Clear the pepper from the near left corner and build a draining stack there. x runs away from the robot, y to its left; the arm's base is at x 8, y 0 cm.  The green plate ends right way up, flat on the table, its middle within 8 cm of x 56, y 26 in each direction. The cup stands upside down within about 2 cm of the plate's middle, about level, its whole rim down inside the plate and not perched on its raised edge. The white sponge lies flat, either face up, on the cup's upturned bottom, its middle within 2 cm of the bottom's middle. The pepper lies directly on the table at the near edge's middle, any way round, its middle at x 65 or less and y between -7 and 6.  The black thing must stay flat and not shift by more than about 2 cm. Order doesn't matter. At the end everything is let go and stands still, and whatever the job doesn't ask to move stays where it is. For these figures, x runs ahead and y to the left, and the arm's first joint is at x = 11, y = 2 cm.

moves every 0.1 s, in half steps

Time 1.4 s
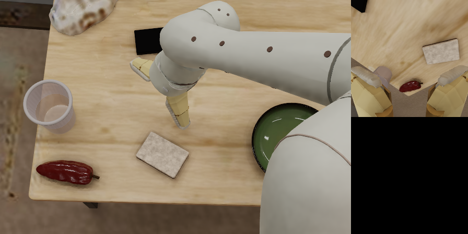C571 R483731338469595501560521423150e538602276

R484504497497512512500
R467506493494522527495
R449514487490538545486
R432518484487550557488
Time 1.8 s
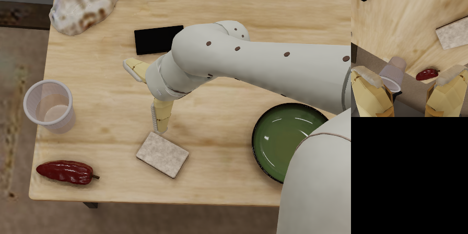C571 R472732337446584507536530411140e545608276

R426524479485554562487
R417524475484554564491
R415526474484554564487
R415524474484554566491
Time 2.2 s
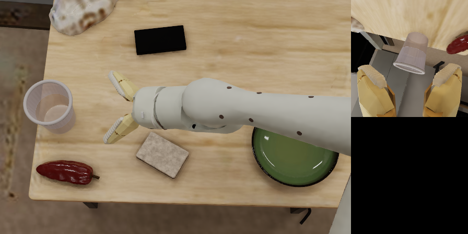C571 R454735334420553528485527405124e565633277

R421522473482554566491
R428520476482552566494
R444514481487538551495
R460512484487528537500
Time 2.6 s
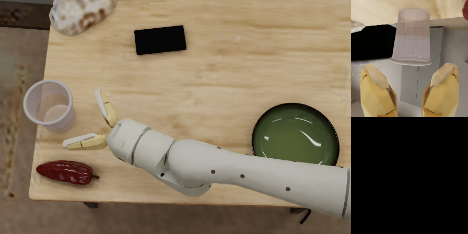C571 R441738331418524551448504415116e583679275

R481504492494514519500
R493502493499502506500
hold
hold
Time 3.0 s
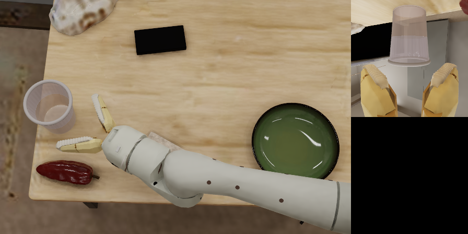C571 R439739330418521554445500416115e583690274

hold
R489518509
R479540516
R463570517
R458586522
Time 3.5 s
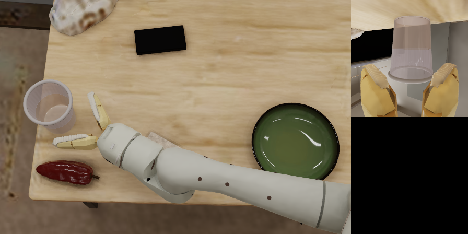C571 R434748335419520554445501417115e579699278

R461572518
R469552513
R473532512
R475524512
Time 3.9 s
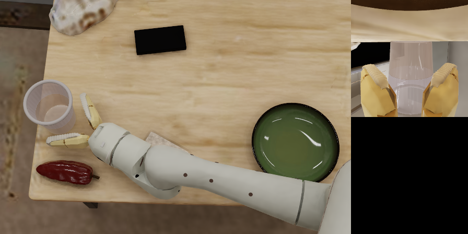C571 R428757338419520554445500417115e573708282

R484514505498500500460
R492508499498500500460
R498504498500500500460
R500502500500500500460
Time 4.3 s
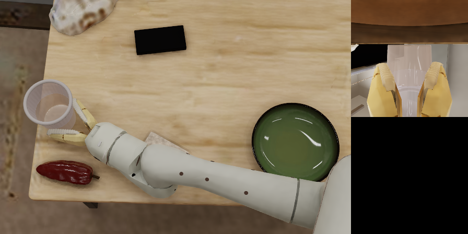C571 R427758338418520554445500417077e572710283

R500502500500500500460
R500502500500500500460
R500488500500500500460
R500474500
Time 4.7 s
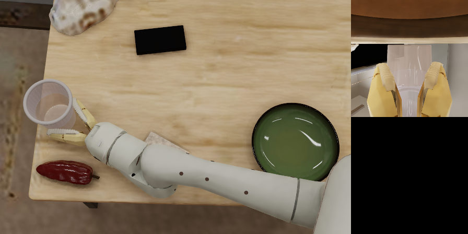C571 R427757338418521554445500417077e572708283

R500448500
R500428502
R509418507502504500490
R519420512502506500490
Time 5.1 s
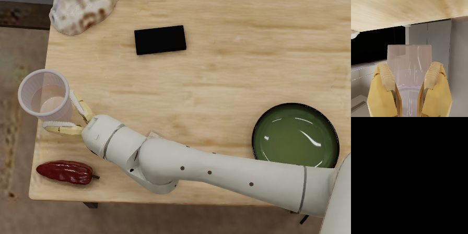C571 R428744339419521555443499418077e573698284

R538450523502514500490
R557480533502520500490
R580502541500526500490
R597510551500532500490
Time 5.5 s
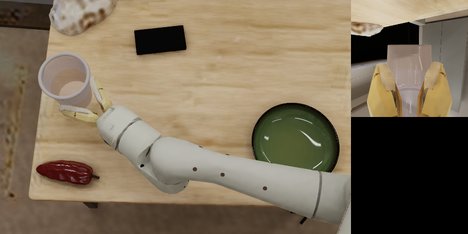C571 R441741347430521568431500428077e579695279

R610514558500534500490
R616516564500536502490
R612518562500536502490
R601522555500534500490
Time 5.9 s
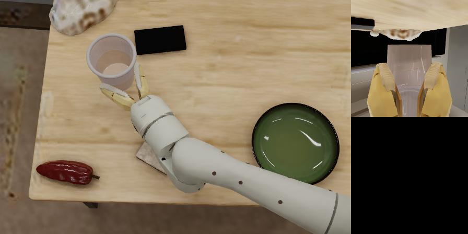C571 R464745360449521583415500448077e585701269

R568534536500524500490
R536546519500514502490
R512550505
R504548500
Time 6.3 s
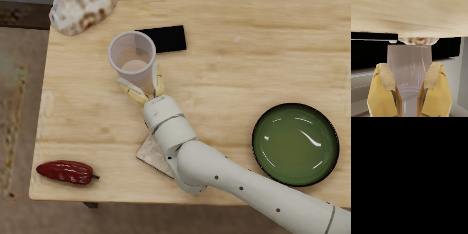C571 R471753364457520588410500456077e585710265

R500536498
R498530498
R498516498
R498506498
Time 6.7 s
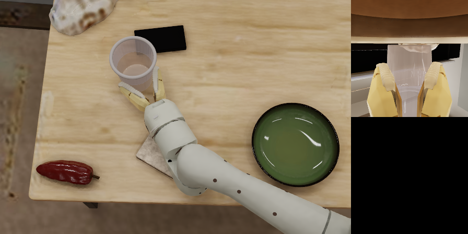C571 R471758364457520588410500456077e585714265

hold
hold
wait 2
R500500500500498500536
R500500500500498500536
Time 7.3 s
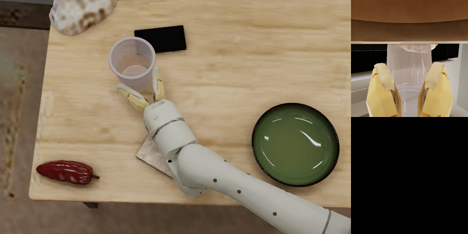C571 R471758363456520588411500455092e585713264

R511492485500500498529
R519484466500500500510
R524456454
R528434449498500498500
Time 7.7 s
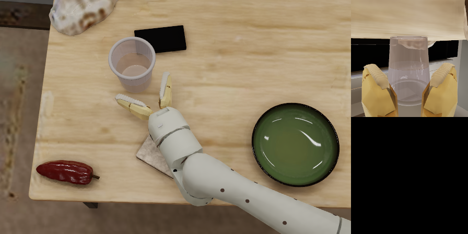C571 R474752356456521587411500455111e588705262

R503436445490490483496
R481452442481482468500
R450474438471470450491
R430494436465462441493
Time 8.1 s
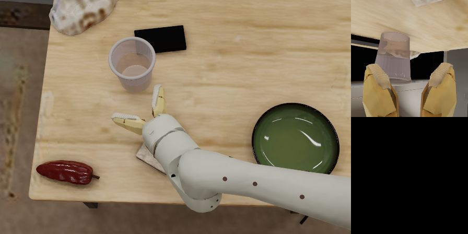C571 R469748342454551573419510442104e582668271

R416496437466460437490
R412498436466460439493
R403500430465458441491
R404500432467460443494
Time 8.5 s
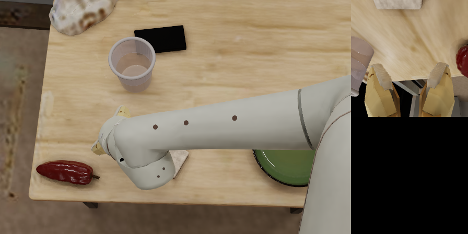C571 R453752327470586540446519418092e547629289

R430494462481474466500
R430496462479476468495
R436514441465470449495
R408506436463464447494
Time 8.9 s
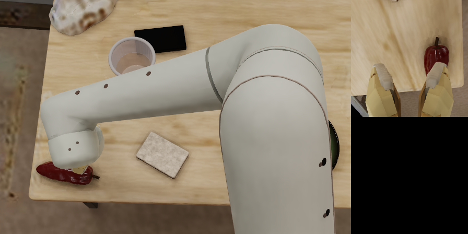C571 R441753316495599516471514405086e519623299

R416510437461466447500
R435512452470474461500
R451512466480482474500
R478508484489492487500
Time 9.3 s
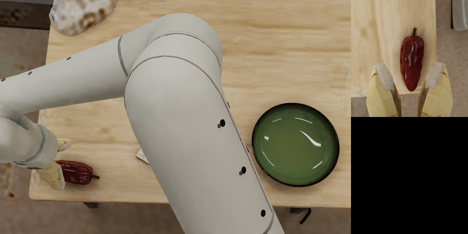C571 R430754308520598498489501401084e494630307

R489506493
hold
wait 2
R504522500
R508542499
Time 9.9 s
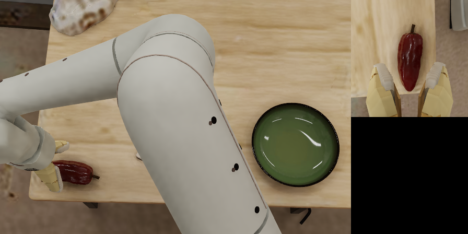C571 R430757307521598497489500401084e492632308

R514556497
R514558497
R512546497
R510534497
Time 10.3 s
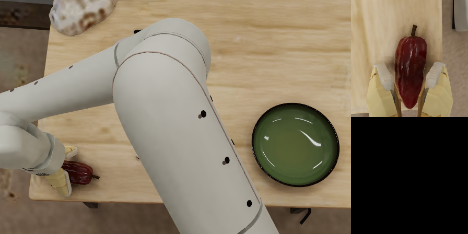C571 R432767307521598497489500401084e491637311

R504518498500500500460
R502508498500500500460
R500502500502500500460
R500502500502500500460
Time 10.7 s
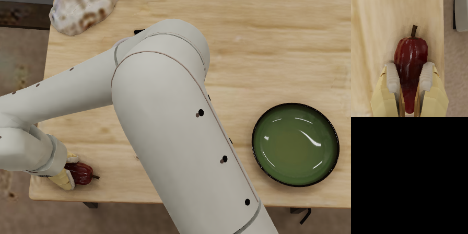C571 R433768307521598498489500401050e491638311

R500500498500498500460
R500500500500498500460
R500500500500500500460
R500500500500500500460
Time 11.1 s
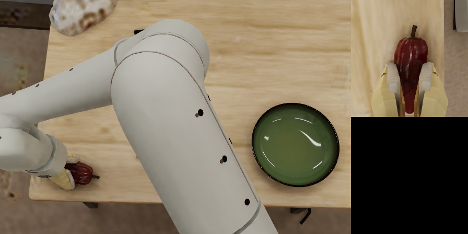C571 R433769307521598498489500401048e491638311

R500488500
R500474500
R500454500
R500440500
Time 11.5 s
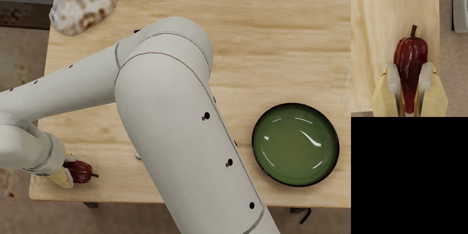C571 R433763307521598497489500401048e493634309

R520440500500498502490
R540446498500496502490
R574458497500494500490
R596468495502490500490
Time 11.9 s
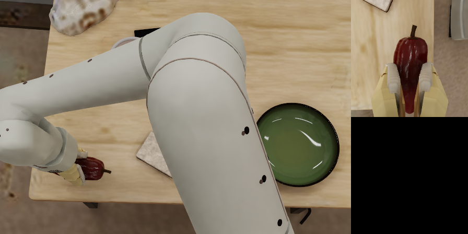C571 R444753306521598498494500400047e504626304

R616478496502490500490
R626482495500490500490
R632488494500492500490
R632492494500492500490
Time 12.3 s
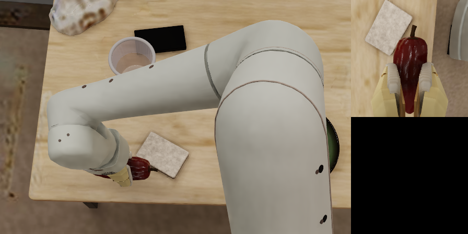C571 R469751304521598500502499400047e523618294

R632496494500492500490
R632500494502492500490
R634508494502492500490
R634514492500492500490
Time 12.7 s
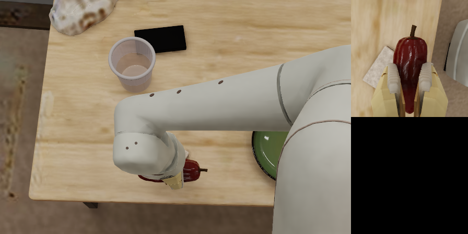C571 R496752303520598502511499401047e539612283

R624522493500492498490
R612530494502492498490
R572542496
R540552494
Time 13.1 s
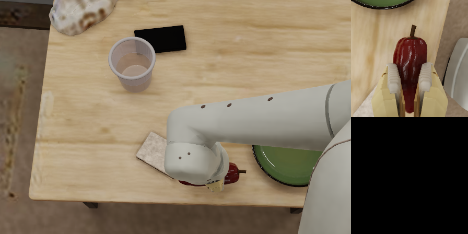C571 R514760302521598504515501401046e547612278

R512548495
R504540496
R500532498
R500526498
